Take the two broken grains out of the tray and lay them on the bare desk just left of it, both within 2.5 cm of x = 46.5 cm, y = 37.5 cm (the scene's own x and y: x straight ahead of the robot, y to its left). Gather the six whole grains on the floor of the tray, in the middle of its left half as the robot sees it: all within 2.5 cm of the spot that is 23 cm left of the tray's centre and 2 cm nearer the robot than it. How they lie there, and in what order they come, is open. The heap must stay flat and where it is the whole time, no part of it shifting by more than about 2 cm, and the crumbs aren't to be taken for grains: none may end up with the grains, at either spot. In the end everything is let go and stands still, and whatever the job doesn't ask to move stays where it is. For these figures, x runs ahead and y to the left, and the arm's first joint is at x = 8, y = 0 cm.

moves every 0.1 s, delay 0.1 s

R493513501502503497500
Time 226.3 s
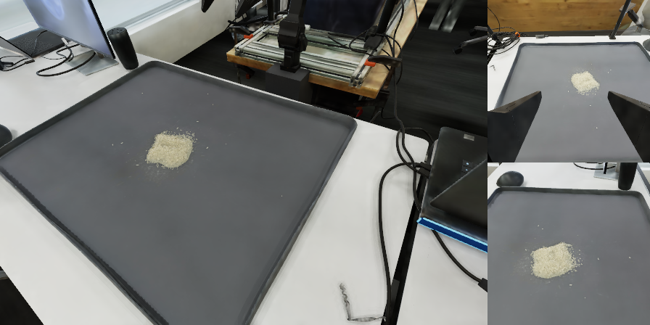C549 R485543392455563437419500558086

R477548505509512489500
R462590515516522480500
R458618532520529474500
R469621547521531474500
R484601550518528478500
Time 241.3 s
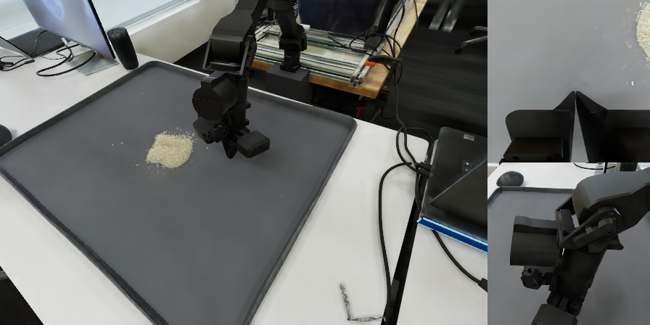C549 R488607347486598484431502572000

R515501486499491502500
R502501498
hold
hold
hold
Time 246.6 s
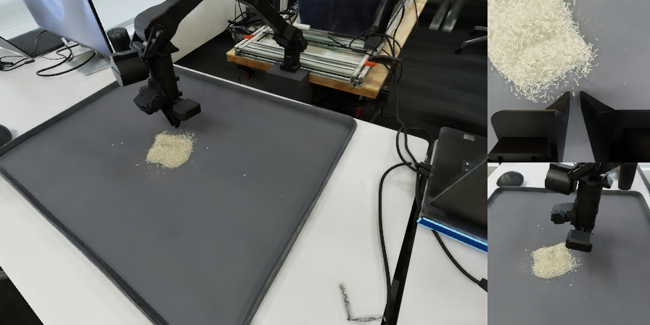C549 R444611385493599492423500564012

R500507500
R500506500
R500503501500501500488
R500501501500501500488
hold
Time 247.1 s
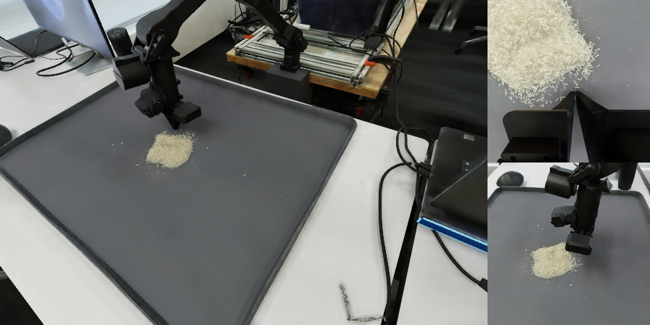C549 R444613385493599492423500564001

hold
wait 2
R502495502
R503490503
R504486504
R503484504
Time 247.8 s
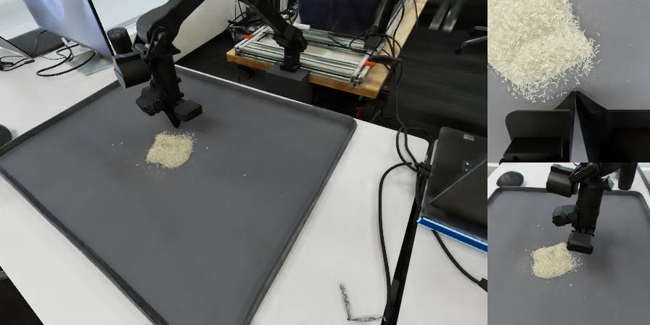C549 R445611386494600493423500564000

R503486504
R501493503
R500497500
hold
hold
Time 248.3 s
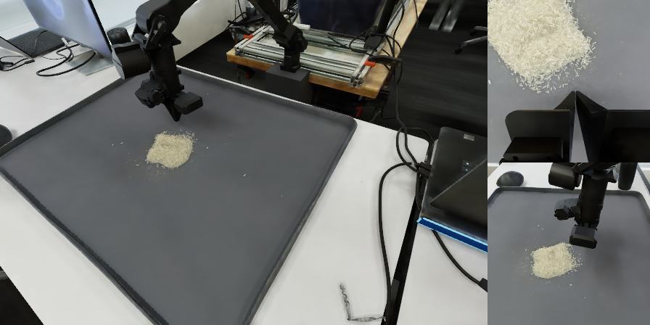C549 R446607387493599493423500564000

hold
hold
R504499493499498501500
R519500472498492502500
R538501447496485503500
R558501428494480503500
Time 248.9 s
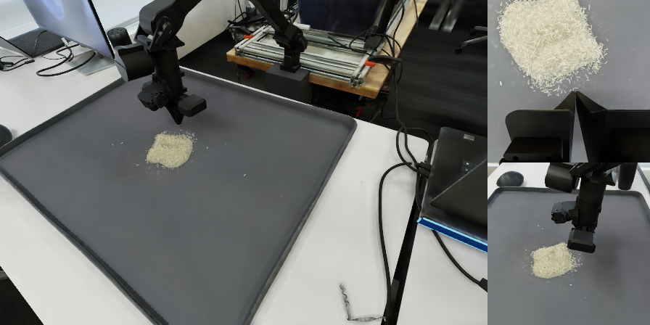C549 R451607380492599490419499559000

R573501423493477503500
R584501426493476503500
R584500438493478503500
R571501455494482502500
R546500474496489501500
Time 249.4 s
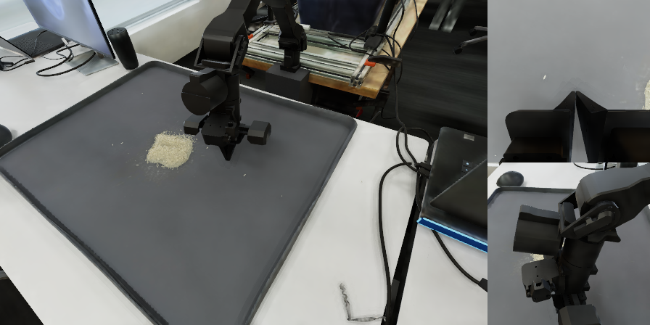C549 R488608346494597476403499524000

R518499491499496500500
R503500499
hold
hold
hold
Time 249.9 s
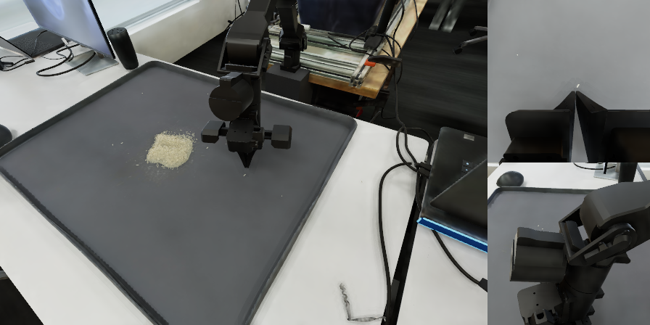C549 R496608342495596474402500518000

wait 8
R500502497
R499504494
R498505493
R498504495
R499504498
R499506499
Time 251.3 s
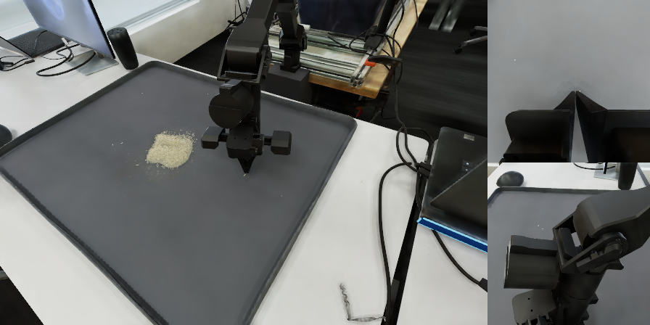C549 R495610340495596474402500518000

R500504500
R500502500500500500514
R500500500500500500514
R500498499499500500512
hold
